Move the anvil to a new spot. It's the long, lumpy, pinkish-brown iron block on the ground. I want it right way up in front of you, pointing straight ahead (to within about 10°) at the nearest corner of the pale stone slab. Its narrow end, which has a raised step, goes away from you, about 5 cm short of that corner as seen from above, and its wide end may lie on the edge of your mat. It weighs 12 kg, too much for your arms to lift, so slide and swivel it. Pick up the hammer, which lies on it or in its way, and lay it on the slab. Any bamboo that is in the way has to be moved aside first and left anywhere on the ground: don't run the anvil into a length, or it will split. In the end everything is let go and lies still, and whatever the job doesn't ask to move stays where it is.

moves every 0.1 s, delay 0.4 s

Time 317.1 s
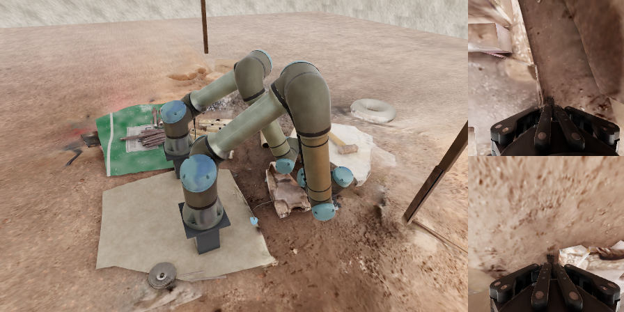C537 R598726453494593537401500485000 L595728468508599489599494515000

R494499498499502500500 L495498496499503501500
R492501497499503501500 L493499496499503502500
R490501497499503501500 L492499495498504502500
R491501497499503501500 L492499496499503502500
R491501497 L492499496499503502500
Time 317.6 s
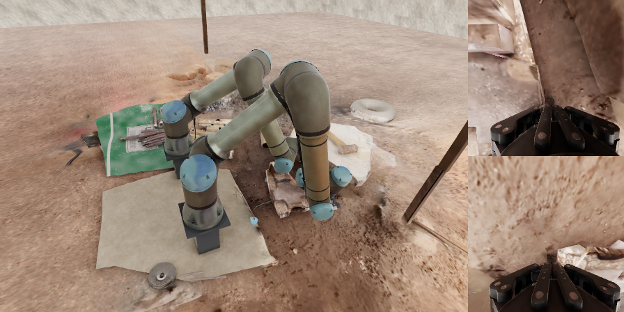C537 R597726452495593537401500486000 L595727468509599489599493514000

R491501497499503501500 L493500497499503502500
R491501497499503501500 L492500497499503502500
R491501497499503501500 L492500497499503501500
R491500498499503501500 L492500497499503501500
R491500498 L492500497499503501500
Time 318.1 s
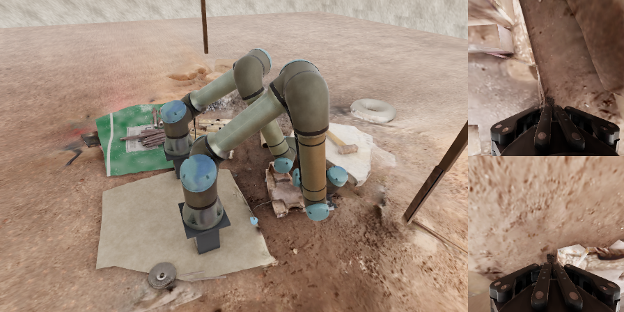C537 R595726451497593536400501490000 L593727467506599487599495510000

R491500498499503501500 L492500497499503502500
R491501498 L492500497499503502500
R492501498499503501500 L493500498499503502500
R493500498 L494500498499502502500
R495500499 L495500499
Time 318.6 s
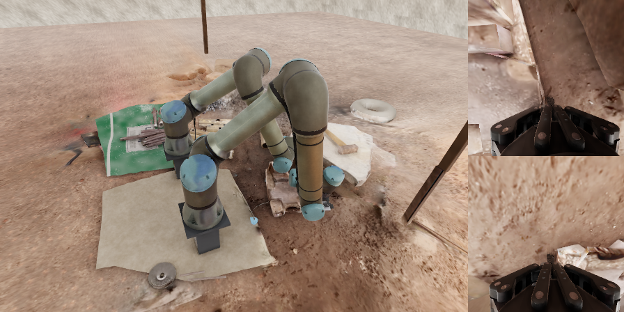C537 R592726450498594535400500495000 L591727466505599486600496505000

R496500499 L496500499
R497500500 L497500499
R497500500 L497500499
R497500500 L497500499
R497500500 L497500499
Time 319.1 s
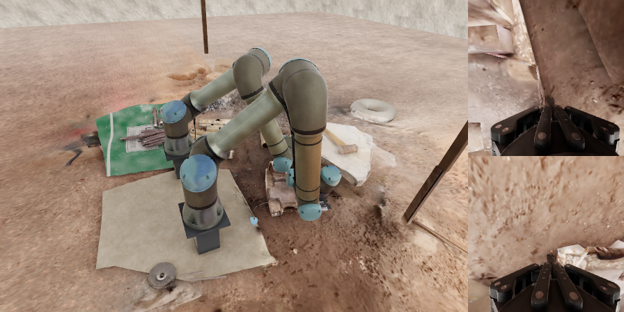C537 R590726450499594534400500498000 L589727465503599484600498502000

R497500500 L497500499
R497500500 L497500499
R497500500 L497500499
R497500500 L497500499
R497500500 L497500499
R497500500 L497500499
R497500500 L497500499
R496500500 L497500499
R495501500 L496500499500501500500
R493501499500502500500 L494499498499502500500
R492501499 L493499498499503500500
R490500499500503501500 L492499497499503501500
R491500499500503501500 L493500498500503501500
R490500498499503502500 L492500498500503501500
R490500498499503501500 L492500498500503501500
R490500498 L492500498
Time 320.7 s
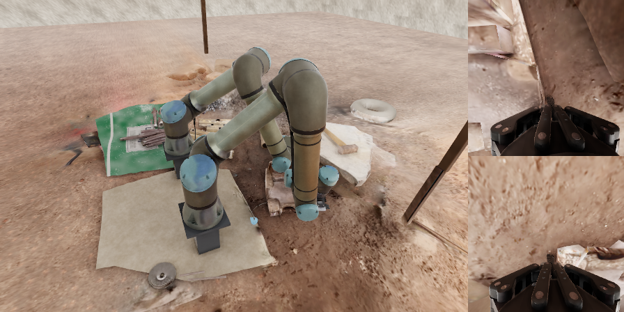C537 R589726450501594534400501499000 L588726465503599484600497500000

R490500499500503501500 L492500498499503501500
R491500499 L492500498499503501500
R490500499500503501500 L492500498499503501500
R490500499500503501500 L492500499500503501500
R490500499500503501500 L492500499500503500500
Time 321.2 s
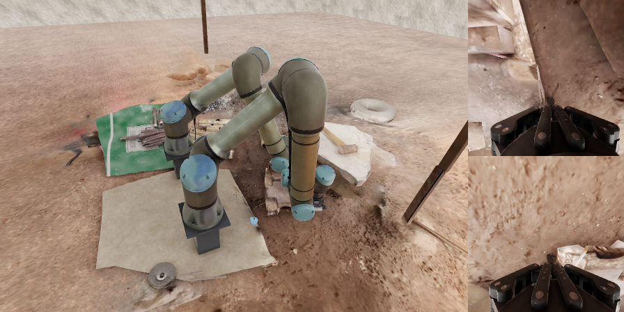C537 R586726449502595533400500504000 L586726464502599483600497496000

R490500499500503501500 L492500499500503500500
R490500499 L493500499500503500500
R490500499500503501500 L493500499500503501500
R490500499499503501500 L492500499499503501500
R490500500499503501500 L492499499
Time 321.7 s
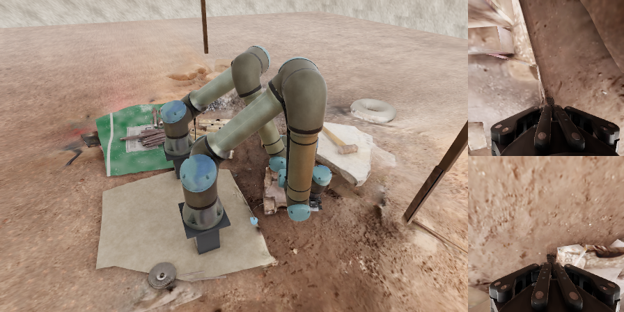C537 R583726448503595532400500508000 L584726464501598482600497491000

R489501500499503501500 L492500499499503501500
R488501500500503502500 L491501499500503501500
R487501500500503502500 L491501499500503501500
R500500500500500500500 L500500500500500500500
R500500500 L500500500
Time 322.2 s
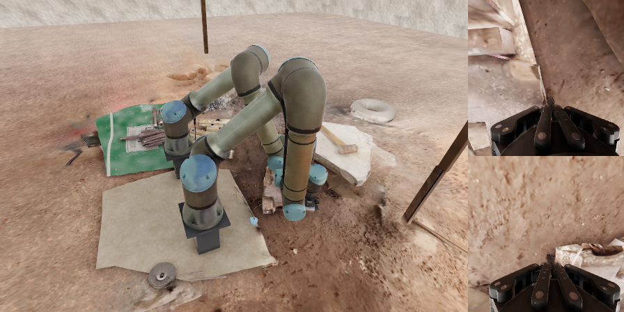C537 R581725448505595531401501513000 L582726463501598481599497487000

R509501501 L503500501
R506501501 L504500500
R504500500 L505500500
R501500500 L502501500
R502500500 L502500500
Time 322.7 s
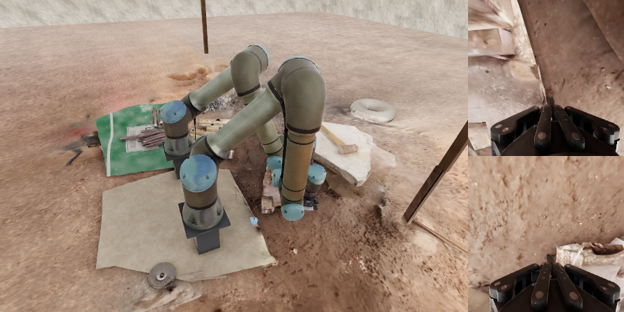C537 R581725448506595531401501514000 L581725463500598481599497485000

L501500500
hold
hold
hold
hold
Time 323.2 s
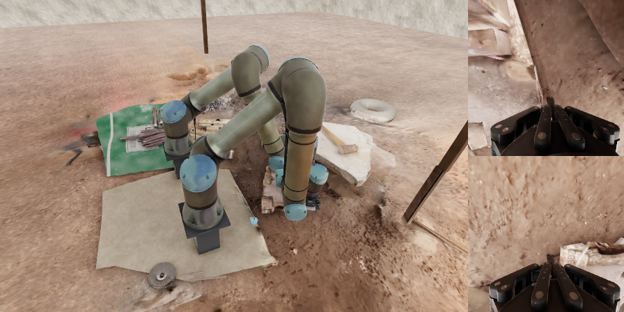C537 R583725448506595531401501514000 L583725463500598481599497486000

R497505499500498502500 L500506501500499500500
R494510499501496503500 L500511501501497501500
R494509499501497502500 L499510501
R495504500 L498504500
R497500500 L496500500
R496500501 L496500500
R496500500 L497499500500501499500
R495500500500501500500 L496499499
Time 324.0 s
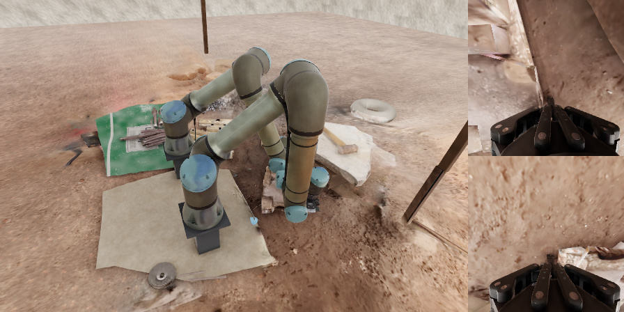C537 R581728448502595532401499511000 L583728463500598482599498488000

R493500500500502501500 L494499499500502500500
R491500500500503501500 L493499499500503501500
R490500499500503501500 L492499498499503501500
R491500499500503501500 L492500499499503501500
R491500499499503501500 L493500499499503501500
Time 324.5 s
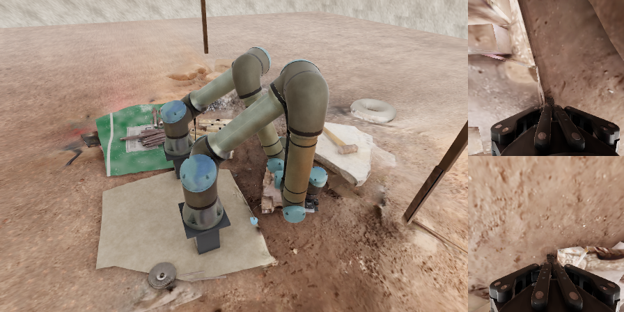C537 R580728448503595532401500512000 L582728463501598482599497487000

R491500499 L493500499500503501500
R491500499499502500500 L492499499500503501500
R491500500500503501500 L492499499
R491500500500503501500 L493499499500503501500
R491500500500503501500 L492500499499503501500
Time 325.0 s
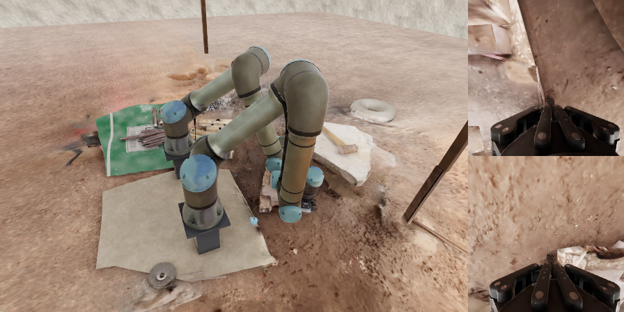C537 R578727447505595531401499516000 L580728463500598481598497483000

R491500500 L492500499499503501500
R491500500500503501500 L493500499499503501500
R500500500500500500500 L500500500500500500500
R500500500 L500500500
R506501500 L507501501
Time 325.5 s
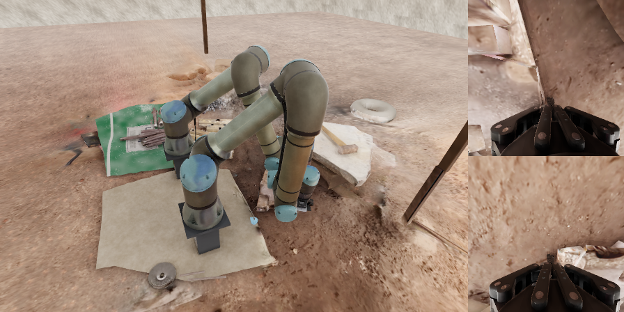C537 R575727447506595531402499520000 L578728463498598480598497479000

R504500500 L506501500
R505500500 L505501500
R502500500 L502501500
R502500500
R502500500
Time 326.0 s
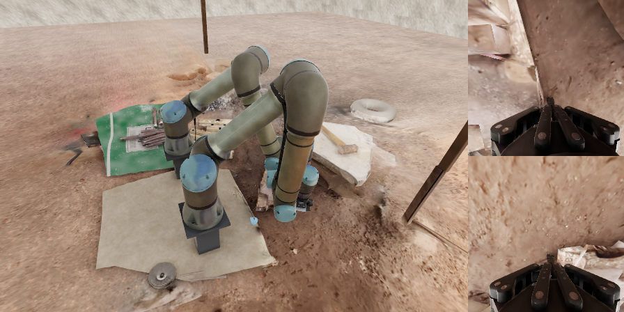C537 R575727447506595530402499521000 L578728462498598480598497478000

hold
hold
hold
hold
R497501500 L498501500
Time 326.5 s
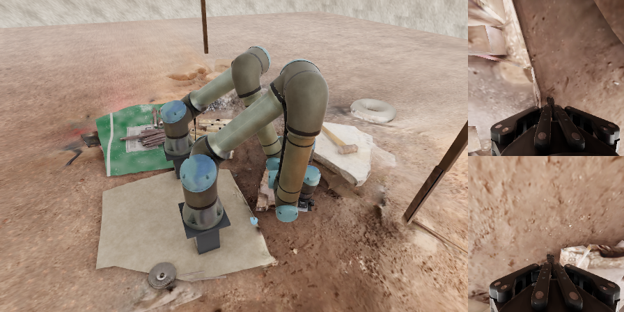C537 R576727447506595530402499521000 L579728462498598480598497478000

R495503500501501500500 L495503499501500501500
R494502500 L494502499
R495501500 L494501499
R496500501 L495500501
R497500501 L497499500
R496500501 L497498500
R495500500499501500500 L496498499500501501500
R493500500499502501500 L494498499500502501500
R491500500499503501500 L493499499499503501500
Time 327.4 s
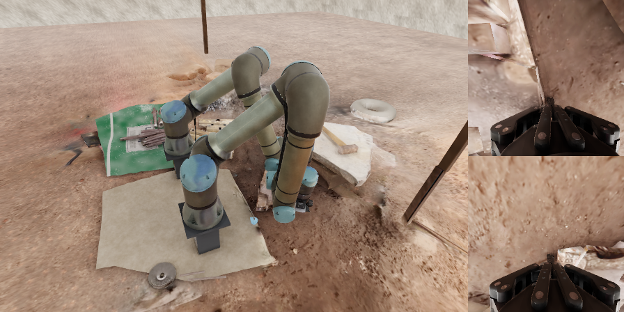C537 R574728447506595531402499521000 L577729463497598481598498478000

R490500500 L493498499499503501500
R491500500500503500500 L493499499499503501500
R491500500 L493499499
R490501500500503501500 L493499499499503500500
R490501500500503501500 L492499499499503501500
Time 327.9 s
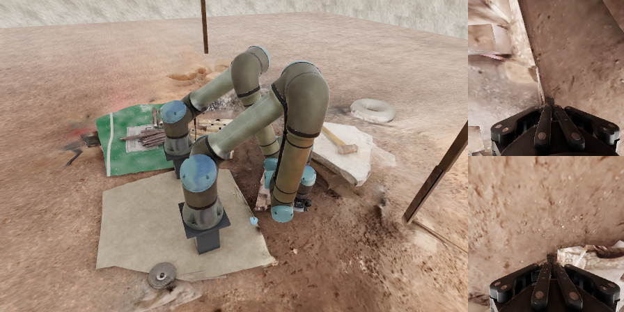C537 R573728447507595530403500524000 L576728462497598481597498476000

R489501500500503501500 L492499499499503501500
R489501500500503502500 L491500500500502502500
R500500500500500500500 L500500500500500500500
R500500500 L500500500
R503501500 L507500500
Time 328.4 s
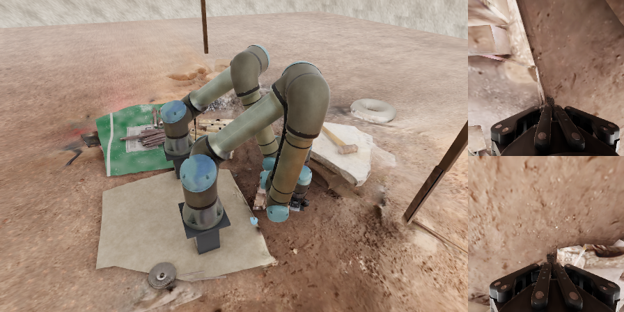C537 R571727447509595530404501528000 L575728462496598480596498472000

L505500500
L505500500
R502500500 L502500500
R502500500 L502500500
R502500499 L502500499
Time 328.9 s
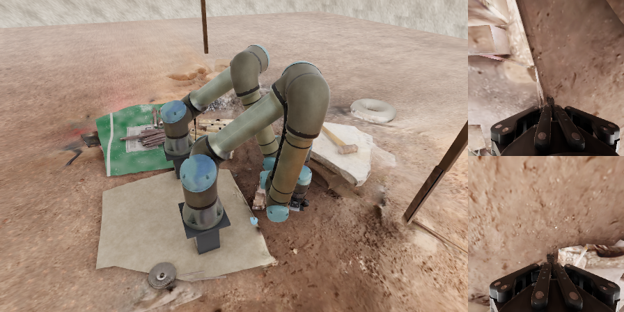C537 R571727447509595530404501528000 L575728462496598479596498472000

hold
hold
hold
hold
R500502500500500501500 L497502500
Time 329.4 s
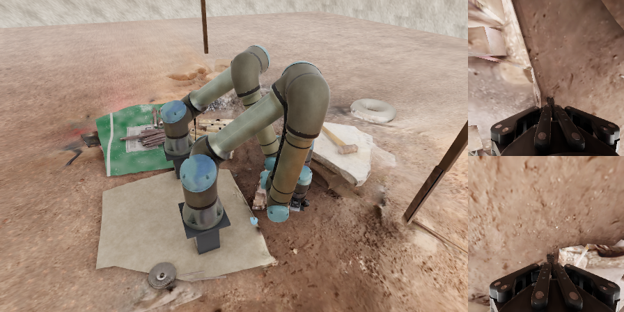C537 R571727447509595530404501528000 L576728462496598479596498472000

R499504500500499502500 L494505500501499500500
R498503500 L493504500
R496502500 L494502501
R496500501 L496500501
R496500501 L497499500
R496500501 L496498500
R495500501500501500500 L495498500499501501500
R494500501 L494498500499502501500
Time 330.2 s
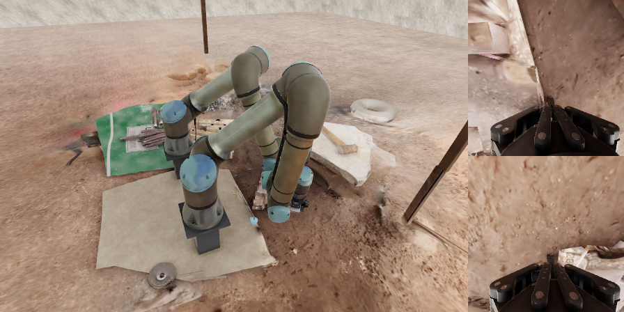C537 R570728447507595530404499527000 L574729462496598480596498472000

R500500500 L500500500500500500500
R500500500500500500500 L500500500
R506501500 L507503501
R505500500 L506501501
R504501500 L505501500
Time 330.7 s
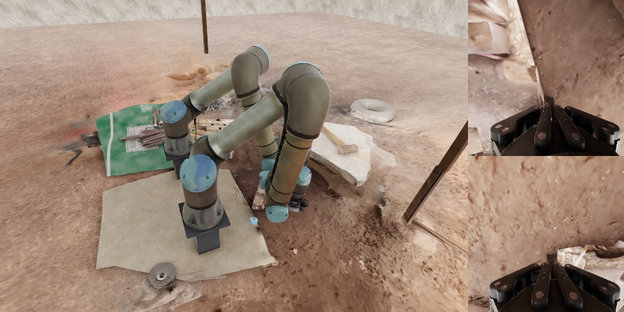C537 R570728447509595530404500528000 L574729462497598480596498472000

R502500500 L502500500
R502500500 L502500499
R502500500
hold
hold
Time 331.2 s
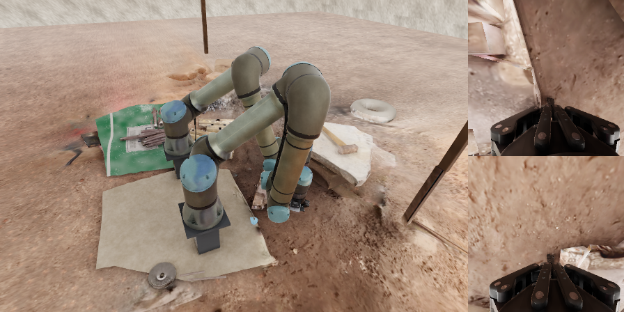C537 R571728447509595530404500528000 L576730462497598480596498472000

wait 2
R497500499 L497498500
R494500499 L494496500500500501500
R493500499 L493496500
R495500500 L496496500
R497500501 L497498500
R497500501 L498498500
R498500501 L498498500
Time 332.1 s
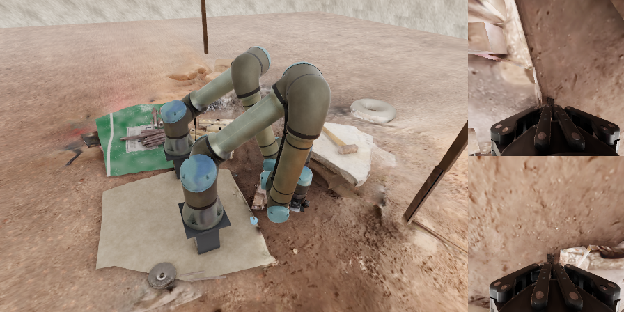C537 R571728447509595530404500528000 L575729462496598480596498472000

R498501500 L499498500
hold
hold
hold
hold
